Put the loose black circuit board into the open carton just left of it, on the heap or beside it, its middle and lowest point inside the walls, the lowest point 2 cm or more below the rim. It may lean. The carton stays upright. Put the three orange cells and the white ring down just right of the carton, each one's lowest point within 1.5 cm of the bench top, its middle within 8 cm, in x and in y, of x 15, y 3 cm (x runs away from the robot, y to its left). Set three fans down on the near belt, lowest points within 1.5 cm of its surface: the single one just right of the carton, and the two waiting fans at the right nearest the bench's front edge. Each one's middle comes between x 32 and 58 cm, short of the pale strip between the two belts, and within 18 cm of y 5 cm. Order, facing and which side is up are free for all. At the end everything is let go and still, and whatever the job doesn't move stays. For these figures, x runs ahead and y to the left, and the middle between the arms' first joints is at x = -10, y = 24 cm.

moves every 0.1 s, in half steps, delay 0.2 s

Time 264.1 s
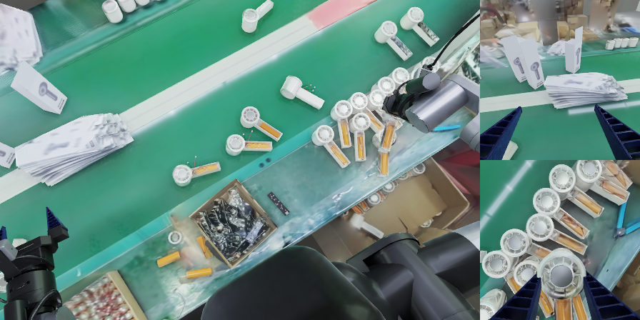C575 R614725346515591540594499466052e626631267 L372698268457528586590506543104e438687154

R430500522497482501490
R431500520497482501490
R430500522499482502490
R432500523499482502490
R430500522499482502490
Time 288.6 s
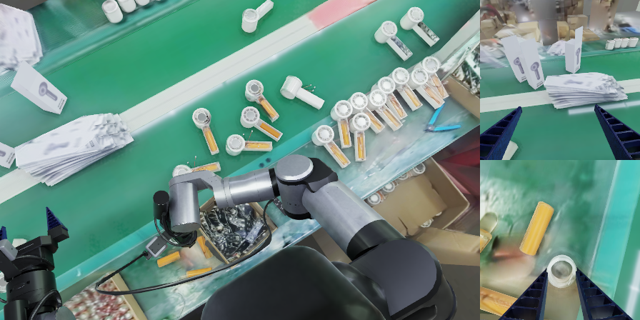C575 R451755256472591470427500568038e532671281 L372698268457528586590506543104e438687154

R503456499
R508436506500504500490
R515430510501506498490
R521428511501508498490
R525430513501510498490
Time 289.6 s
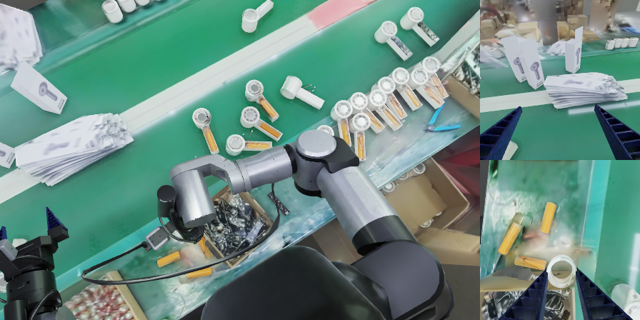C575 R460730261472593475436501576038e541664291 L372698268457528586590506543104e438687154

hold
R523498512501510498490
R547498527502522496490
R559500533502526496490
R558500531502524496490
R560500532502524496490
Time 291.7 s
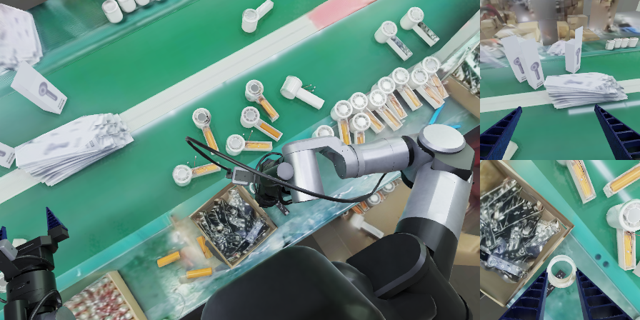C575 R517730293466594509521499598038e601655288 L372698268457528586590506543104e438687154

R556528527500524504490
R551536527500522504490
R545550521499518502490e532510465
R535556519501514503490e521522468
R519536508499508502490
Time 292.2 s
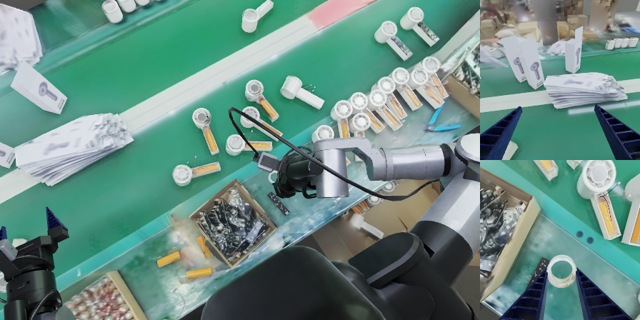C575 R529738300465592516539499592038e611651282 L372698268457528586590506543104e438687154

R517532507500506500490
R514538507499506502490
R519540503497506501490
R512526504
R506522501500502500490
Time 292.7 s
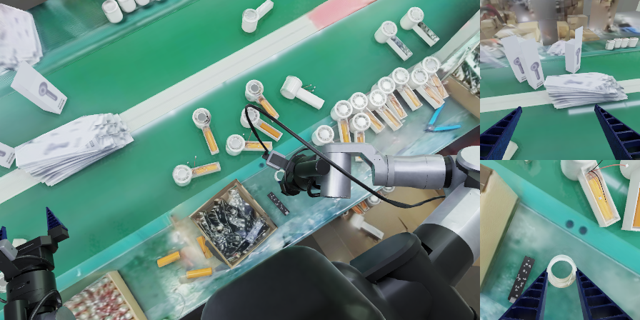C575 R533747302464592518545500590038e614655278 L372698268457528586590506543104e438687154

R504522500
R505520498
R504516500500502500490
R502516501
R501516498
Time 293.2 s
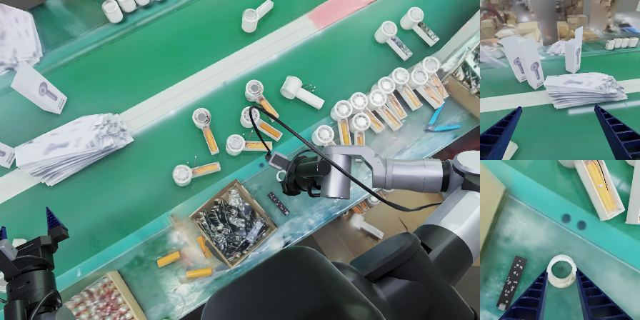C575 R535752303464591519546500589038e614657276 L372698268457528586590506543104e438687154

R503514499
R503512499
R501508498500502500518
R501504498499502502518
R501502498499500502515
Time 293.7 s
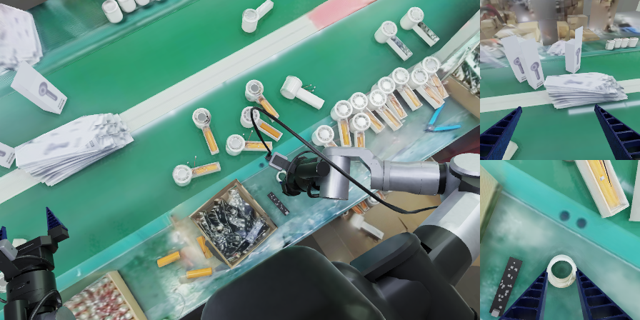C575 R535755303464591519547500588039e614659275 L372698268457528586590506543104e438687154

hold
hold
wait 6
R500474500
R501448498501498498500
R496434495502492496500
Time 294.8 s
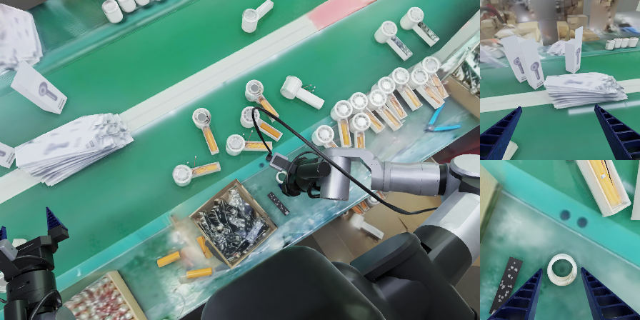C575 R535753303464591519547501588055e614657276 L372698268457528586590506543104e438687154

R493432492503488495500
R491440486506478489508
R491448482506470485508
R491464477506468485509
R491478477506468485506
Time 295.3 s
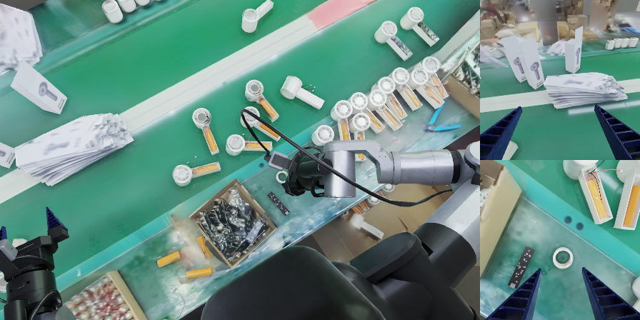C575 R535737300470594516530493595063e613649281 L372698268457528586590506543104e438687154

R492492473503466486508
R491496475501466485506
R495500475501468485509
R492500476503466486506
R494502477501466485508
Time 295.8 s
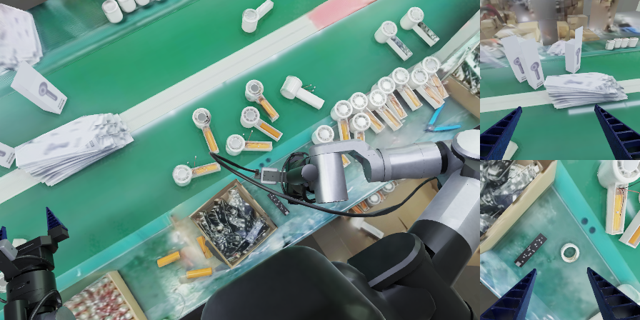C575 R534735294479597511499488599076e607651286 L372698268457528586590506543104e438687154

R492502476500466487506
R494502477500466487509
R495502475498466486506
R492502476498466487508
R495502479498466487506
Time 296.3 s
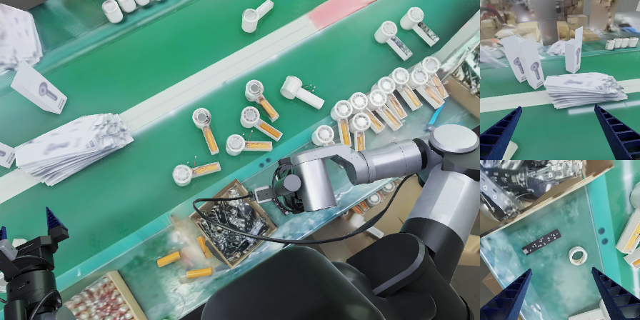C575 R533736289488599507469490595088e601654290 L372698268457528586590506543104e438687154

R498502487497480492500
R497502489498484495506
R498502486497480492506
R498502483497478492500
R497500492500486496500
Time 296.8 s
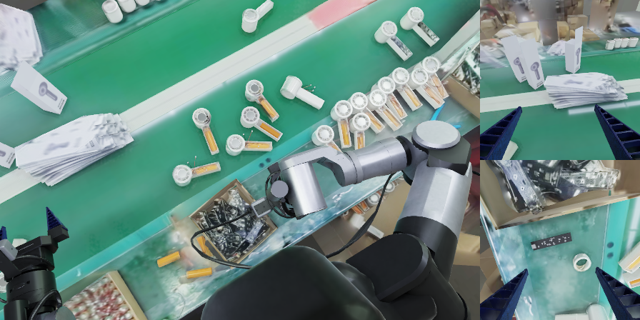C575 R532736285495600503448495585098e595656292 L372698268457528586590506543104e438687154

R500500491498488495500
R499500488497482494500
R498502487497480494500
R499502493499490497500
hold
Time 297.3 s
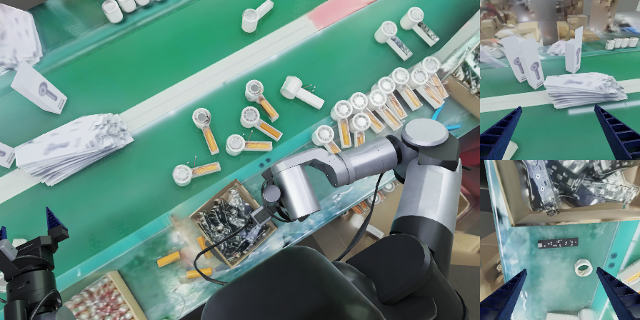C575 R531736282500600501435499576099e591657294 L372698268457528586590506543104e438687154

Re495492506
Re495492506
hold
hold
hold
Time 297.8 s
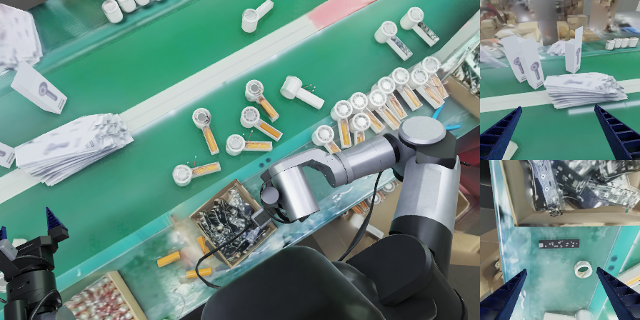C575 R531737282500600501435499576099e590657294 L372698268457528586590506543104e438687154

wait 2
R499522497
R500544496
R505560491497500496500
R505562491
R503560495
R505556496
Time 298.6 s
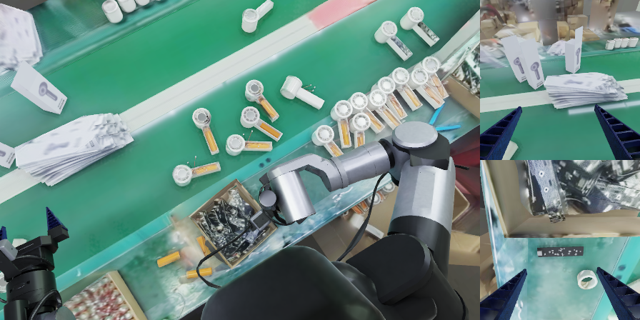C575 R531747281500600500435500576099e589661293 L372698268457528586590506543104e438687154

R505542498
R504530497
R500516500500500500460
R501506498498500499460
R503502499500500500460
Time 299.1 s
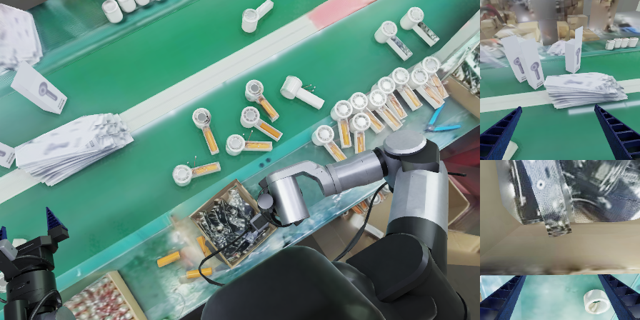C575 R531756281501600500435500576085e588665290 L372698268457528586590506543104e438687154

R500500500500500500460
R500500500500500500460
hold
R499480502
R499458502
R492438503
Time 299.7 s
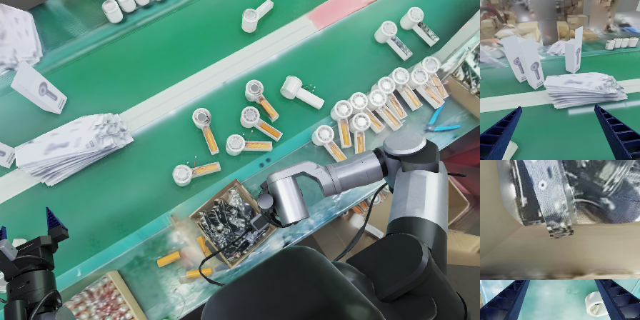C575 R532754280501600499435501576085e588664291 L372698268457528586590506543104e438687154

R487428500502504501490
R472428497501510503490
R463432494499512502490
R455436490499514502490
R454440489502516501490
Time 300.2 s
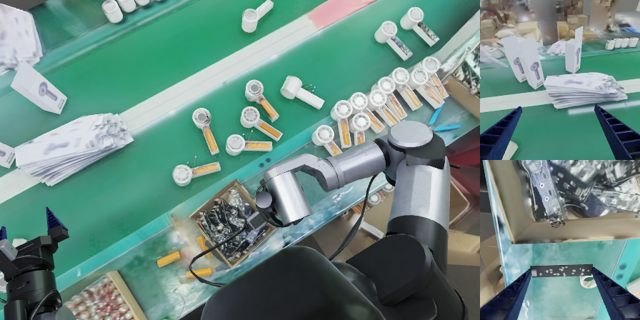C575 R528738279501600498440502580085e585660294 L372698268457528586590506543104e438687154

R471466494502508501490e466480518
R488488501e489478512
R503500504
hold
hold
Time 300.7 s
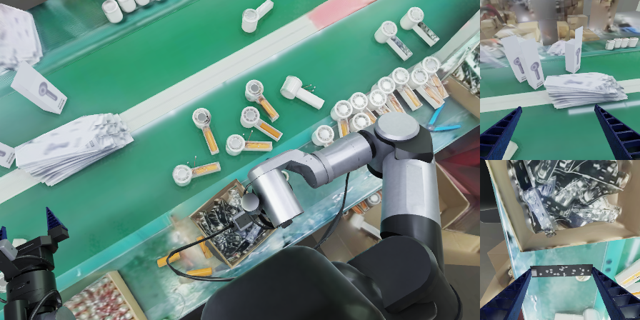C575 R522731277501600499446501584085e575659298 L372698268457528586590506543104e438687154

R478500491
R454502480
R442506477
R443510479502498501490e427488509
R446518478502496501490e430482509
R448524482503492499490
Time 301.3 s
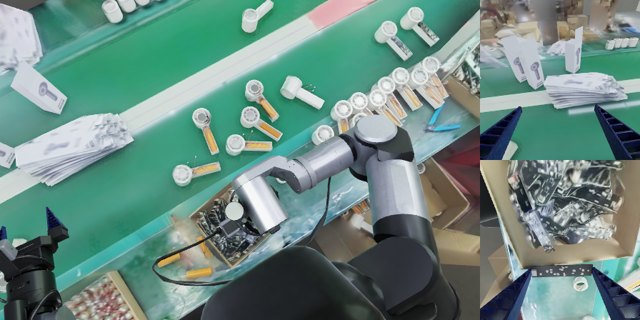C575 R510732272500600499445501584085e565661297 L372698268457528586590506543104e438687154

R470518489
R477520492500496500490
R477528492500494500490e471494499
R477528488e469490499
R486518497503496499490
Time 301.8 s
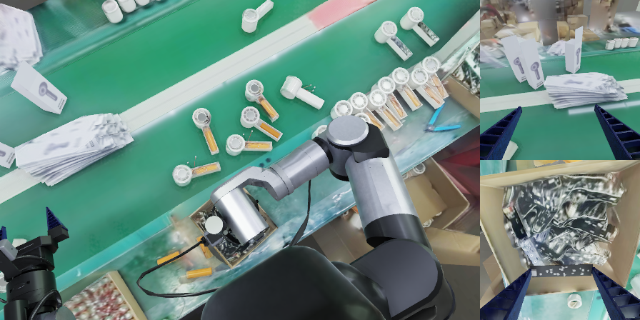C575 R501738269500600499441501581085e555660297 L372698268457528586590506543104e438687154

R492516498
R494518499
R495518497
R497516496
R497514496500498500490
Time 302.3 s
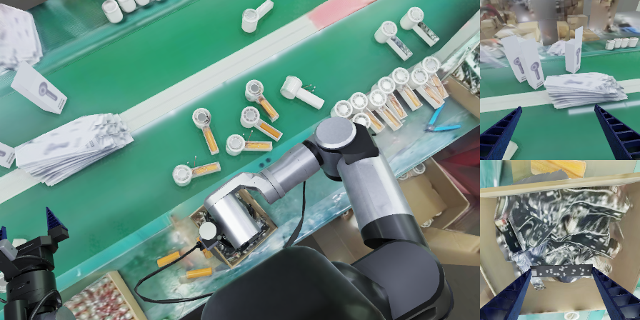C575 R499742268500600500440500580085e551660296 L372698268457528586590506543104e438687154

R497514496
R497514496e494498499
R498510499e496496500
R499504502500498500518
R498502499500498500518
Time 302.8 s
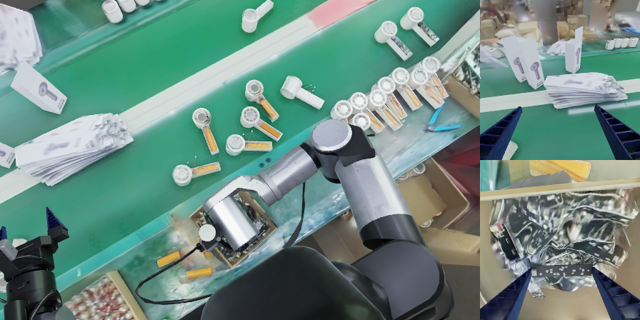C575 R499745268500600500439500579085e550661296 L372698268457528586590506543104e438687154

R500500500500500500514
hold
hold
hold
hold
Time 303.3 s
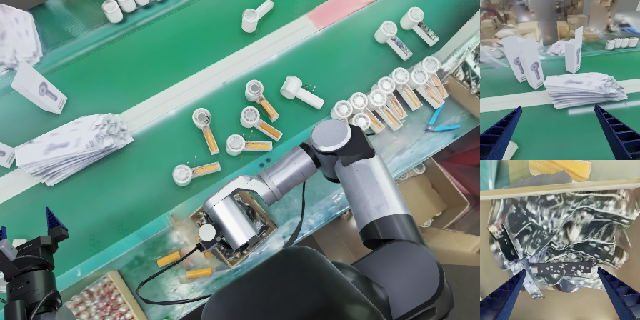C575 R499746268500600500439500579101e549660296 L372698268457528586590506543104e438687154

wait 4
R487482491500502504500
R476464481501504507500
R465458472500504509500
R462458469500504509500
R460462468501504507500
R459464467501502507500
R457470466499502506496e453480491
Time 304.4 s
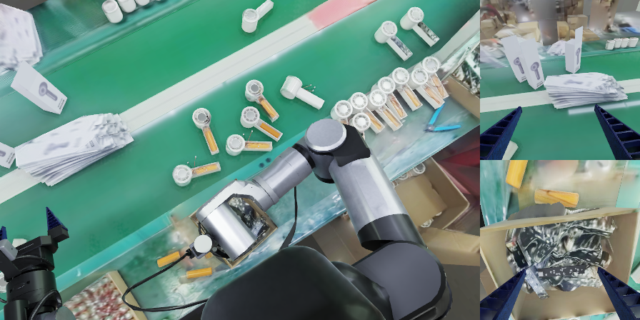C575 R491736261493600501443496582101e544659295 L372698268457528586590506543104e438687154

R457476466500502504500e449478489
R472488481
R478494482
R476494481
R474494480501500503500
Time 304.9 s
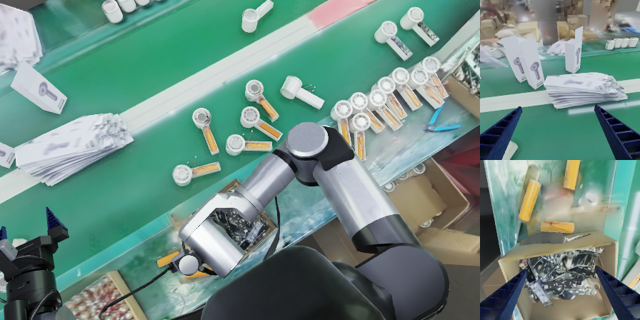C575 R481731253490599501444494583098e534655292 L372698268457528586590506543104e438687154

R481496488e477478497
R483496489500500500493e477476497
R486498493500500500493
R488500489
R489500490
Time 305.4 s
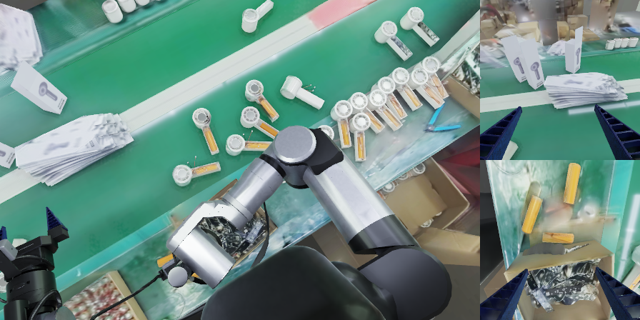C575 R477730250489599501445493583092e529653290 L372698268457528586590506543104e438687154

R489500492
R489500492e480482494
R489500492e482480495
R495500497
hold
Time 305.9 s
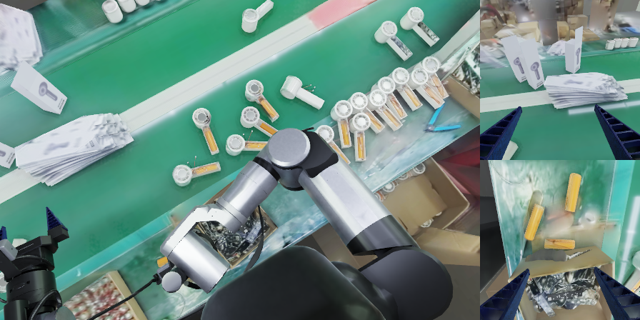C575 R474729248488599501445493583091e526652289 L372698268457528586590506543104e438687154

hold
hold
R501524498502498496500
R502546501505498494500
R503558504506500492500
R503560504505500491500
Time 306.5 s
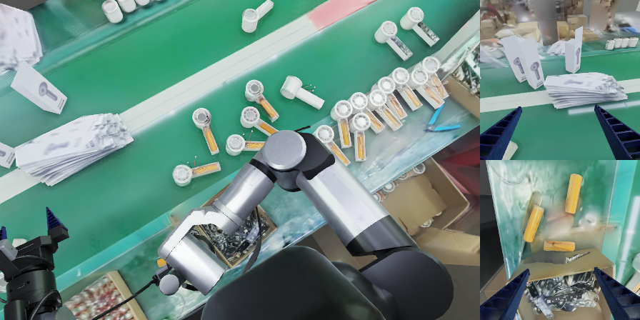C575 R474734248490600502444493583091e524653287 L372698268457528586590506543104e438687154

R504562502504500493500
R503562504504500493500
R504558502
R501554503
R502542501
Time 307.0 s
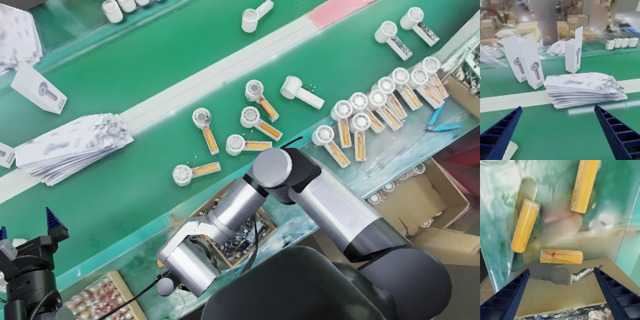C575 R474750249496600506444493582091e521659281 L372698268457528586590506543104e438687154

R502530501
R500516500500500500460
R500506500500500500460
R500502500500500500460
R500500500500500500460
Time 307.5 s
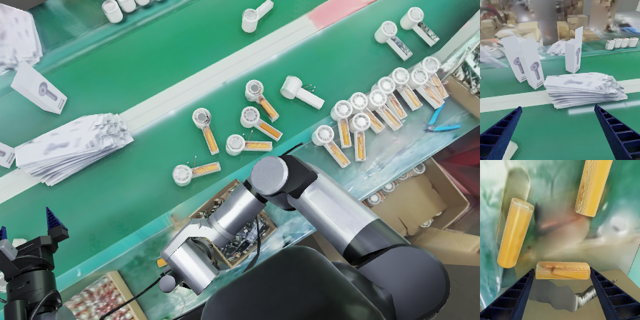C575 R474755249496600506444493583071e521662279 L372698268457528586590506543104e438687154

R500500500500500500460
R501500498500500500460
R496484495
R493466492
R487444491
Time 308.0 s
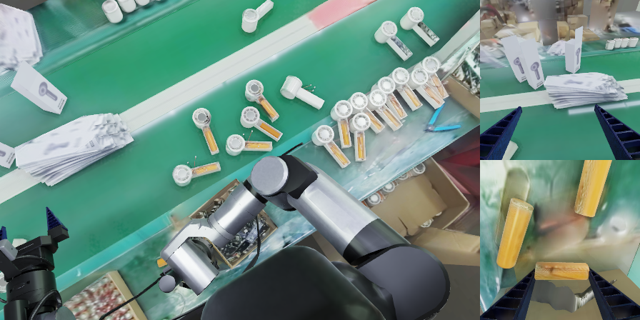C575 R475754249497600506444493583071e521661279 L372698268457528586590506543104e438687154

R489432492
R490426497
R495426502
R495430502
R496432500
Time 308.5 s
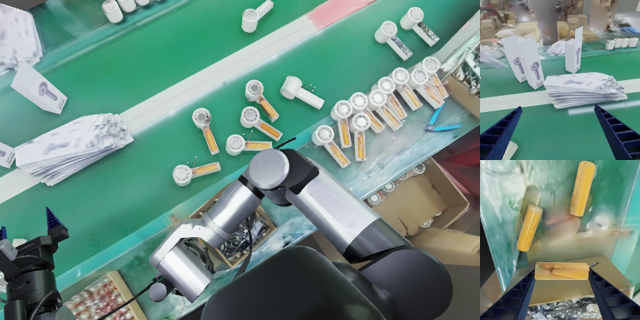C575 R473738247497600506444494583071e519655281 L372698268457528586590506543104e438687154

R497460501
R496486503
Re497490501
hold
hold
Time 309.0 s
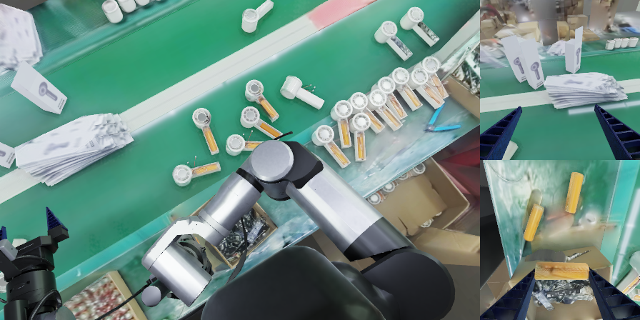C575 R472729247496600506444493583071e519650283 L372698268457528586590506543104e438687154

hold
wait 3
R525500513499498502490
R547500527
R561502534497496501490
R561502530496496503490
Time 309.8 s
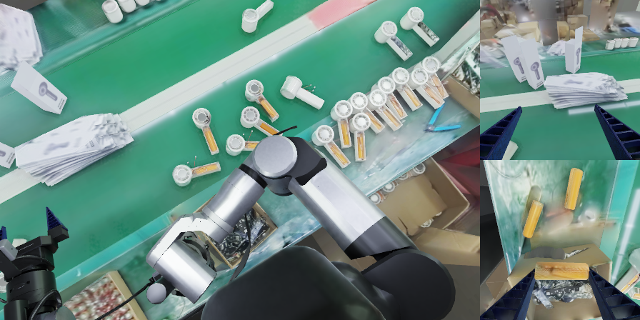C575 R477729250496600506444493582071e523649287 L372698268457528586590506543104e438687154

R562502532497496505490
R563500531495496504490
R565500532
R563502531496496503490
R563502531498496504490
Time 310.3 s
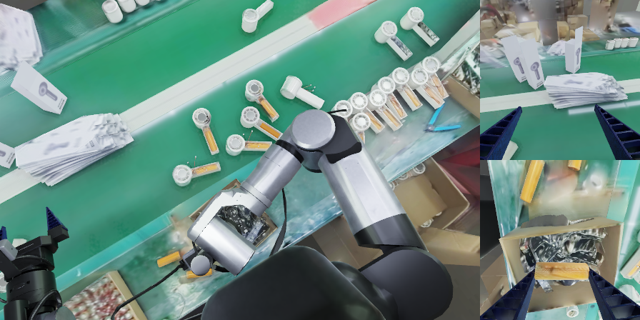C575 R493729260492600503442493581071e542647298 L372698268457528586590506543104e438687154

R564500533498498504490
R561500530496496503490
R562502532496496503490
R562502532496496503490
R564502533498498504490
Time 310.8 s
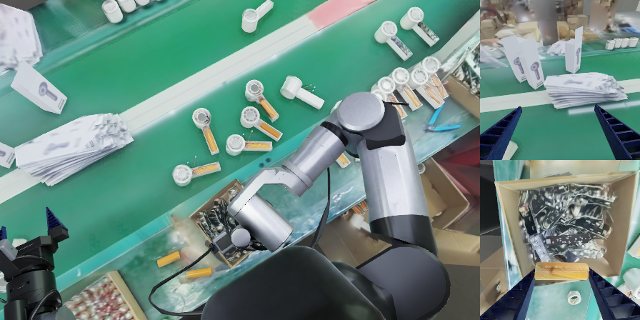C575 R509729269489599500439493579071e563643303 L372698268457528586590506543104e438687154

R563502531498498504490
R564504529496498503490
R558520531496498503490e586488477
R555534529e575498474
R537552519499500502490
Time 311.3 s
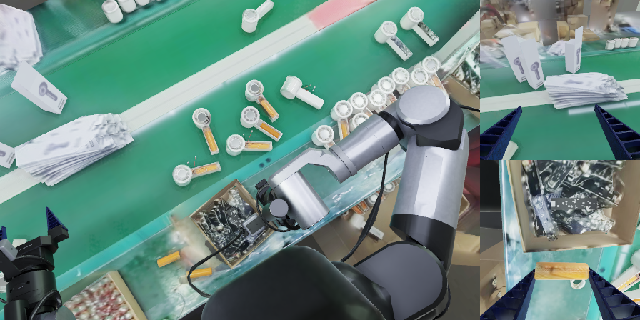C575 R526732278486599497437493577071e586638301 L372698268457528586590506543104e438687154

R523562512
R517542502
R507536499
R497542501
R502542496
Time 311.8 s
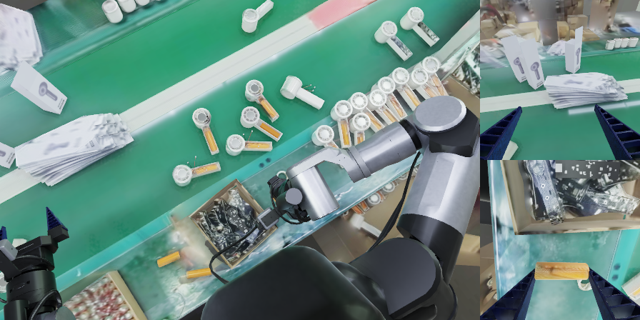C575 R530742281485599498437492577071e593641298 L372698268457528586590506543104e438687154

R503528499
R503524499
R500522500
R501520498
R500518500
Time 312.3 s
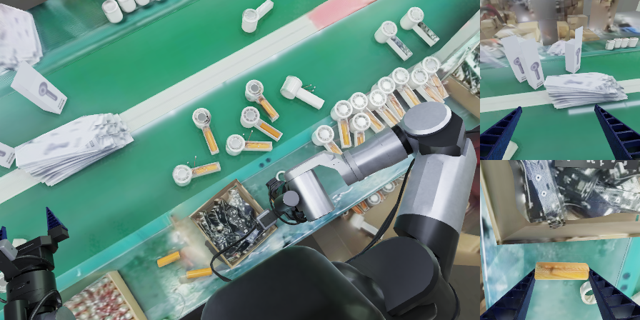C575 R530750281485599497437493577071e591646298 L372698268457528586590506543104e438687154

R501516498
R501516498
R501516498
R502514501
R500508500498500499516
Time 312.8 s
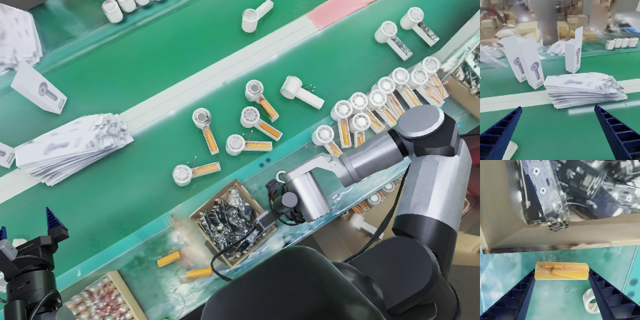C575 R530754281485599497437493577071e591648297 L372698268457528586590506543104e438687154

R501502498500500500516
R498500499499500502513e506506497
hold
hold
hold
